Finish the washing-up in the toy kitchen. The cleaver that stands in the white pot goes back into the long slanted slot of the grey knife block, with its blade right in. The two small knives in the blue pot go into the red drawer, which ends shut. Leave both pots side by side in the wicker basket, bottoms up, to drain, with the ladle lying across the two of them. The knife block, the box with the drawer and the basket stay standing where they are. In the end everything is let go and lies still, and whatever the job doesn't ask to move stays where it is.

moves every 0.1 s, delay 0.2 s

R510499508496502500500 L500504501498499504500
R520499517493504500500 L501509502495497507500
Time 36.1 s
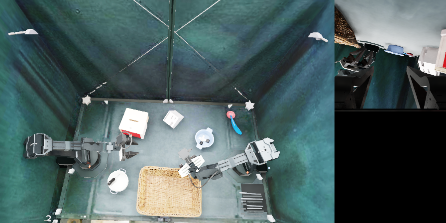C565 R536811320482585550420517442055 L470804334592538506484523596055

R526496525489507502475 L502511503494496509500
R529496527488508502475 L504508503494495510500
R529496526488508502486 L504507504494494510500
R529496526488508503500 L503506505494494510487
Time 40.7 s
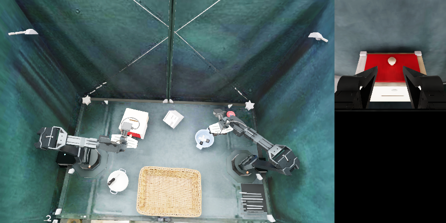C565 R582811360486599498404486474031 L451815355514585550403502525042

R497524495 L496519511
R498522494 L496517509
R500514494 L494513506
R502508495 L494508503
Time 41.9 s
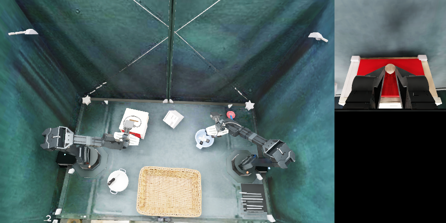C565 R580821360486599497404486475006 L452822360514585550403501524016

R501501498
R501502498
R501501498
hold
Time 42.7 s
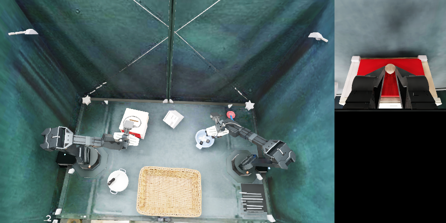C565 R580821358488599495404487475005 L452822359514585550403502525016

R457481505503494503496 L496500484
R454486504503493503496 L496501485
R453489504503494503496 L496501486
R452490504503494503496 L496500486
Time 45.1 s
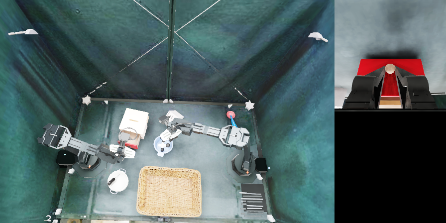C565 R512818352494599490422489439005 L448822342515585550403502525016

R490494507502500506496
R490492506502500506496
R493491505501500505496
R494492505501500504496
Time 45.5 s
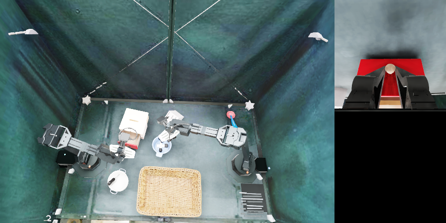C565 R510821353493599491422489438005 L448822342515585550403502525016

R495494505501500504496
R495497505501500504496
R494498505501501504496
R494496505501501504495
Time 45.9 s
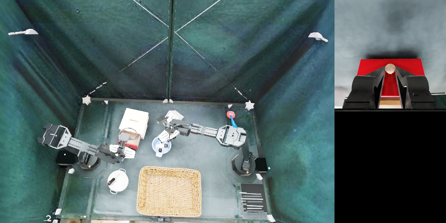C565 R510821353492599491423488438005 L448822342515585550403502525016

R493495505501501504495
R494496505501501504495
R494496506501501504495
R494496505501501503495
R494497505501501503495
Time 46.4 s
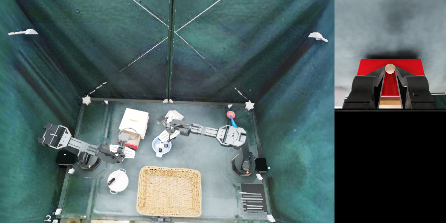C565 R510821353492599491423488438005 L448822342515585550403502525016

R494496505501501503495
R494496505501501503495
R494496505501501504495
R495496505501501503495
R494496505501500503496
R493496504501501503495
R494496505501501503495
R494496504501501503495
R494496504501501503523 L500500500500500500519
R494496505501501503523 L500500500500500500519
R495493505501500504517 L500500499500499500515
R496491504501500503500 L503498500
R497490504 L504497500
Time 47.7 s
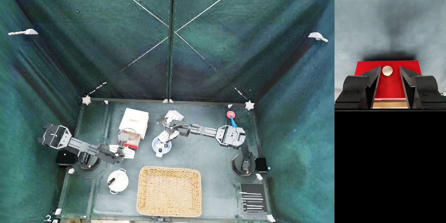C565 R510823353492599491423488438026 L446823341513586550403500524033

R498491503 L505497499
R498491503 L505497499
R498492502 L504498499
R499494502 L504498499
R501484503 L501488493
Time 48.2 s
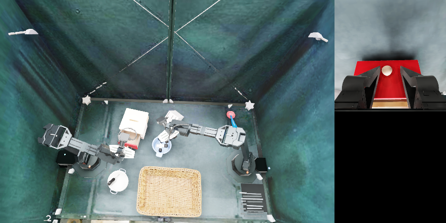C565 R509822353490599491423487438028 L447823342513585551403500524033

R503474504 L499478486
R509467498 L501467475498502496500
R515464492 L505460469497504493500
R521472482 L506462467496504491506
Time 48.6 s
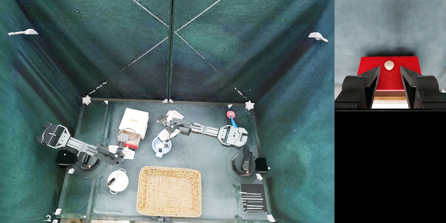C565 R510816353490599491423487437028 L447818339514585551403502524033

R526485474 L505468468496504492506
R527493467 L505471468496504492500
R527494465 L500475466496505495500
R527495466 L494479464497506497500
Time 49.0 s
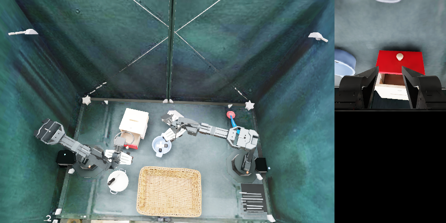C565 R516805349488599492423486438028 L450806328525585546405512529039

R527496468 L491481463498507498500
R527497467 L488484463499508500500
R527497467 L485486463500509501500
R527498468 L483487463500509502500
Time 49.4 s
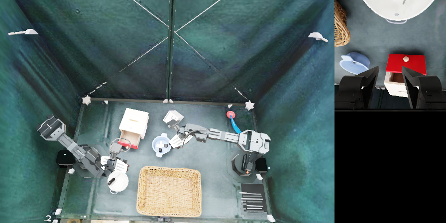C565 R525800338487599492423485438028 L448798315532585542408518535039

R523499472 L482489462501508503500
R520502476499500497500 L481492463503507503500
R519503480499500497500 L480492464504507503500
R513506486499500496500 L479497465507506504500
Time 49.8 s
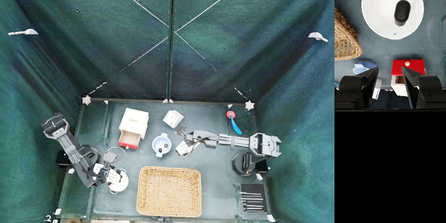C565 R533796328486599492423484438028 L443794302535585539412516544039

R507508492500500496500 L480500470508505504500
R504511496500500496500 L482502475508504504500
R503511497500500496500 L485502480507503503500
R503511496499500496500 L490501485505502502500
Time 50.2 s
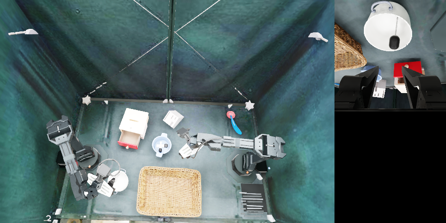C565 R536794325486599492423484438028 L436793290535583543415509552039

R503511497499500496500 L491502488504501502500
R502510498499500497500 L492503490504500502500
R502507498 L493503492504500502500
R501504498 L494502494504501502500
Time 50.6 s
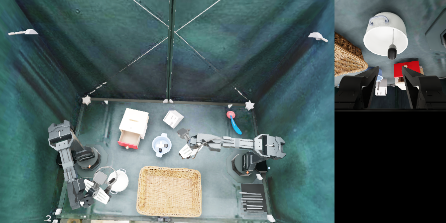C565 R537795324488599492423485438028 L433794285534581548416503554039

R500503500 L494502494503501501500
L494502494503501501500
L494502494503500501500
L495501496
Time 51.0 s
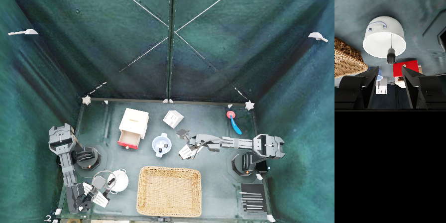C565 R537797324489599491423486438028 L431795282533579551417499555039

L496500498
L498499499
hold
hold
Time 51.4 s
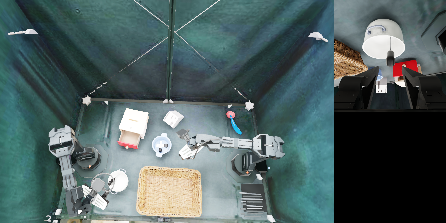C565 R537797324489599491423486438028 L430795281533578553417498555039

L502508505
L505516510
L505514511
L506514514
L506514514
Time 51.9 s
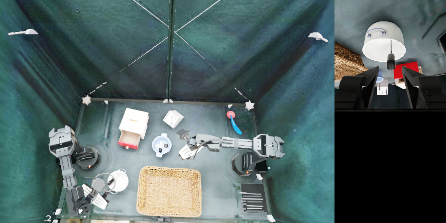C565 R537797324489599491423486438028 L431798282533579552417498556039

L506513514
L505511513
L505509512
L505508511
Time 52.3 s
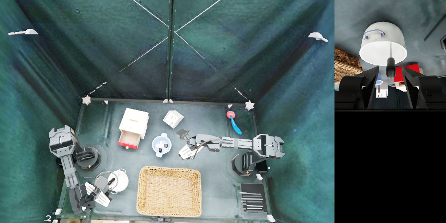C565 R537797324489599491423486438028 L432802285533579552417498556039

L503506509
L503506510
L503507510
L504507511
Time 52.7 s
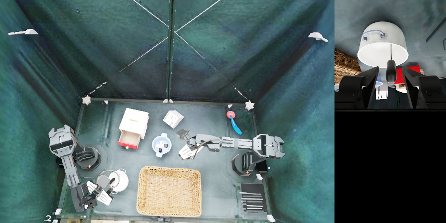C565 R537797324489599491423486438028 L433805286533579552417498556039

L503505509
L502503507
L501501506
L501501506
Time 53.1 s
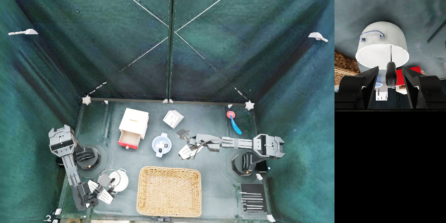C565 R537797324489599491423486438028 L434806287533579552417498556039

L501501506
L501501506501499500461
L501500505501499500461
L500500503501500500476
L500500502500500501484
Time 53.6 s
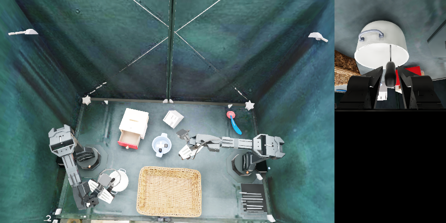C565 R537797324489599491423486438028 L434806288533579552417498555021

L500500501500500501484
L500500500500500500484
hold
hold
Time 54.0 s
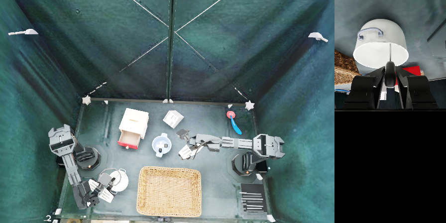C565 R537797324489599491423486438028 L434806289533579553416498555017

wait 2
L499487500
L499473499
L501458498
L501452497
L509459507497500500490
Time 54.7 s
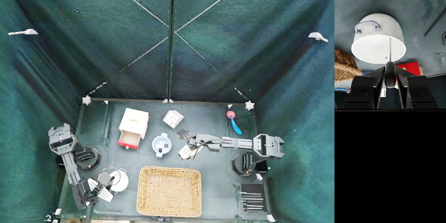C565 R537797324489599491423486438028 L434801290532578554417496555017

L517468518496501500490
L522476523496499499490
L525482527495499499490
L527487528495500500490
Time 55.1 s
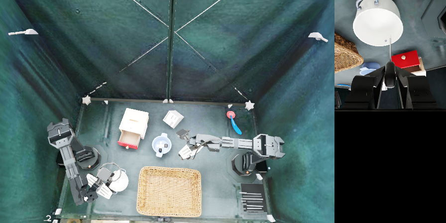C565 R537797324489599491423486438028 L437789295531579552418495557017

L529490530495500500490
L521494522496499500490
L520495524
L522494527497500500490
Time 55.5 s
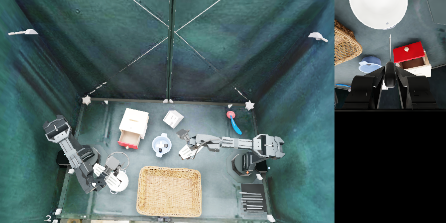C565 R537797324489599491423486438028 L446785305530583548418496557017

L526493533497500499490
L520495526497499499490
L520495525497500499490
L523494527497501499490
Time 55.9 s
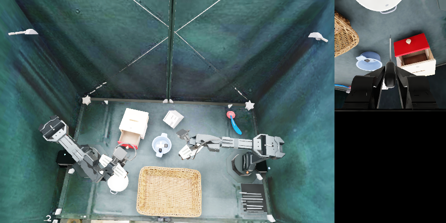C565 R537797324489599491423486438028 L452784313529584546418496558017

L526492532496500499490
L521491523496499498490
L522491523496499498490
L526491525496501499490
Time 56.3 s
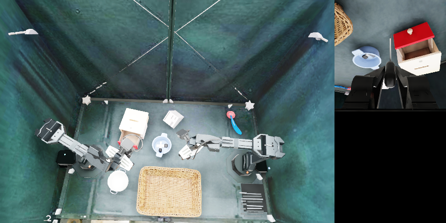C565 R537797324489599491423486438028 L458784325527586543419496558017

L529491532496500499490
L523491524497499498490
L524491523497499498490
L527491526497501499490
